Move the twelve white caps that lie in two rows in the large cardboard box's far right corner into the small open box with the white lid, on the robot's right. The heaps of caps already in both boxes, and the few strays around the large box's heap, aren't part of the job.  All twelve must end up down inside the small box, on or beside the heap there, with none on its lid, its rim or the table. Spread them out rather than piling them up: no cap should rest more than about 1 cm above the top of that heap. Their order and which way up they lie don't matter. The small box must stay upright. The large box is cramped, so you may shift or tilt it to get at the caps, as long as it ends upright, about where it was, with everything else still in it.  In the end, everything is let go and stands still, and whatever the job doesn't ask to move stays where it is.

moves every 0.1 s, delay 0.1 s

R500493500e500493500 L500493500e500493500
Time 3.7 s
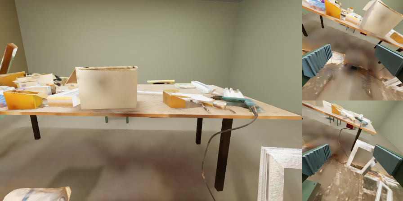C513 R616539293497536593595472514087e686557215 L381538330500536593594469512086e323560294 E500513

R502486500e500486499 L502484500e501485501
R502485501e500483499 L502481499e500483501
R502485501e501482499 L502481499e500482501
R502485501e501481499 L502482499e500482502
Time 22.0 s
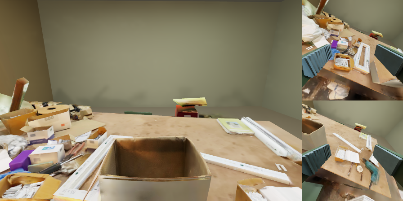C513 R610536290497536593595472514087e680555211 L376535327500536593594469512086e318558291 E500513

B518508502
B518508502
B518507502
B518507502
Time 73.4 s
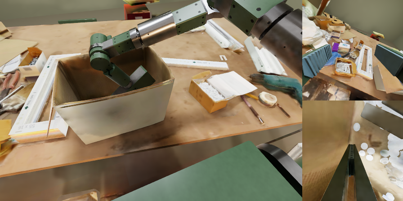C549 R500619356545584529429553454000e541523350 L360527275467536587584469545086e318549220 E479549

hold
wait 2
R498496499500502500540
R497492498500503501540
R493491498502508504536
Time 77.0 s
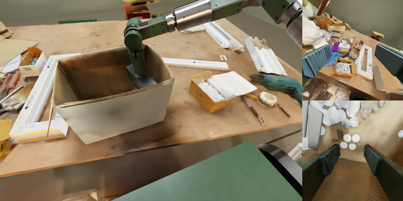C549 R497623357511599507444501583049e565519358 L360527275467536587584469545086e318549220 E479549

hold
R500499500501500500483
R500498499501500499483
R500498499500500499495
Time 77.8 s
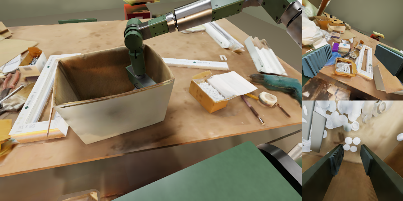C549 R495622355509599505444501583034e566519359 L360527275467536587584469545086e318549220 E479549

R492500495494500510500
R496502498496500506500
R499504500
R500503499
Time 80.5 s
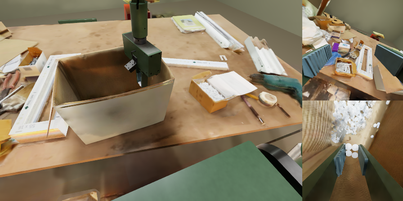C549 R493588351500600499444501583025e576505353 L360527275467536587584469545086e318549220 E479549

R510444497
R513448498
R523455502
R531462505
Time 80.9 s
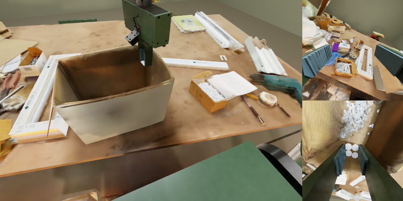C549 R498565350500600499443501582025e581495347 L359527275467536587584469545086e318549220 E479549

R535475507
R536488507
R543502509
R551512511
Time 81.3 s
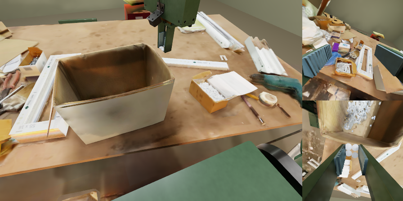C549 R513557353500600499443501582025e596493344 L359527275467536587584469545086e318549220 E479549

R552519511e552509495
R552524510e552511493
R552528509
R550530508
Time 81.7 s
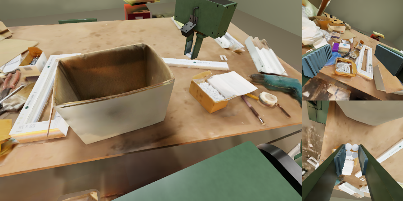C549 R536566357500600499443501582025e617498343 L359527275467536587584469545086e318549220 E479549

R547535506
R544539504
R536541504
R530542504
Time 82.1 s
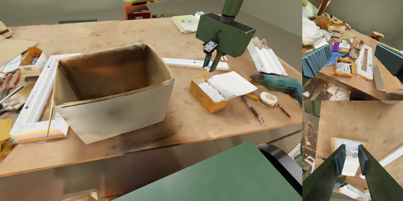C549 R555582360500600500443500582025e635507340 L359527275467536587584469545086e318549220 E479549

R521537503
R513532503
R508525503
R504519502
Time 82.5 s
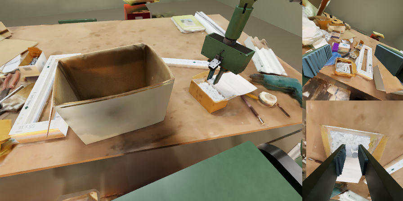C549 R563597362500600499444500583025e643515340 L359527275467536587584469545086e318549220 E479549

R502512501
R502508500
R501503500
hold
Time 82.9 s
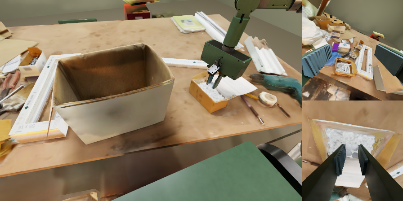C549 R564602362500600499444501583025e644517340 L359527275467536587584469545086e318549220 E479549

hold
hold
R500504500
R500508500
R501512499
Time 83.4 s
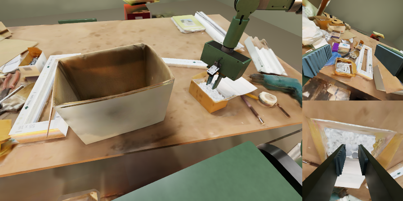C549 R564603362500600499443500583025e644517341 L359527275467536587584469545086e318549220 E479549

R501516498
R501514499
R501511499
R501507499
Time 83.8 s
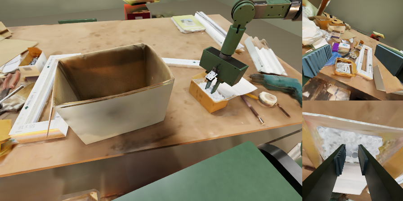C549 R565609362500600499443500582025e644519342 L359527275467536587584469545086e318549220 E479549

R501504500
hold
hold
hold
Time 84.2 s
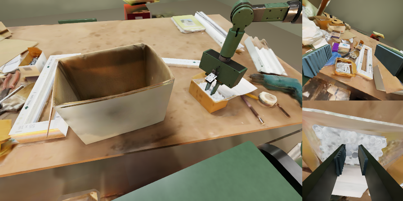C549 R565611361500600499443500582025e644520342 L359527275467536587584469545086e318549220 E479549

hold
R500499500500500500510
R499499500500500500510
hold
hold
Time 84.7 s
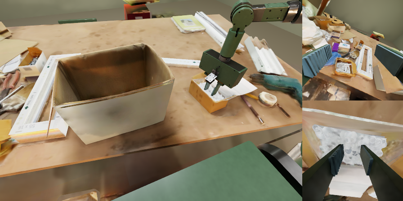C549 R565611361500600499443500582034e644520342 L359527275467536587584469545086e318549220 E479549

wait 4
R500494500
R500489500
R500476500
R500464500
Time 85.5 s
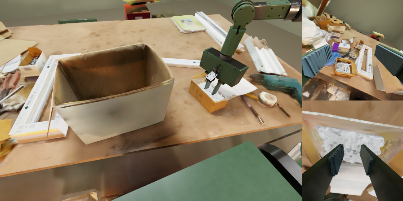C549 R565608361500600499444501583034e644519341 L359527275467536587584469545086e318549220 E479549

R502454499
R504448496
R507454492
R510464490
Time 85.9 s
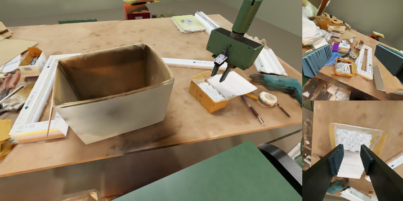C549 R566589360500600499444501583034e646513337 L359527275467536587584469545086e318549220 E479549

R510474491
R508480492
R505486494
R503492497
